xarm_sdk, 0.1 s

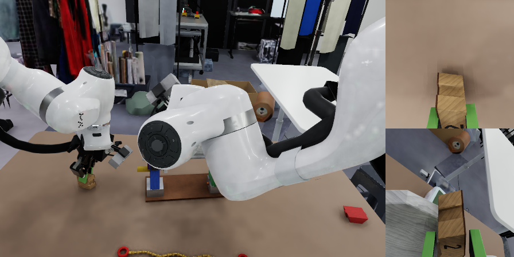R 512 -33 266, 91 -23 -35, 11 -68 72, 32. L 535 306 47, 7 25 -97, -96 26 0, 24. Camera -115 16 593, 87 -3 -49, -1 -100 6
right.set_servo_cartesian([512.2, -32.7, 265.7, 116.1, -36.4, 59.5])
right.set_gripper_position(308)
left.set_servo_cartesian([534.7, 305.6, 46.8, -179.8, 14.9, -105.2])
left.set_gripper_position(229)

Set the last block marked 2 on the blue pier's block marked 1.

right.set_servo_cartesian([480.6, -31.7, 276.1, 116.8, -34.8, 58.6])
right.set_gripper_position(309)
left.set_servo_cartesian([534.7, 305.0, 82.2, -179.5, 15.4, -104.3])
left.set_gripper_position(0)
